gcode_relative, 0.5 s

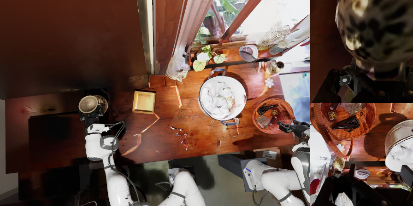R 346 -333 225, 47 3 -88, 1 100 4, 89. L 597 809 219, 95 9 -29, -10 99 -2, 81. Camera 398 443 1401, 13 -2 -99, -12 -99 0

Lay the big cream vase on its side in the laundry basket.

T2 G91 G1 X12.8 Y-33.4 Z24.1 A-1.7 B14.7 C-0.4 S41.8
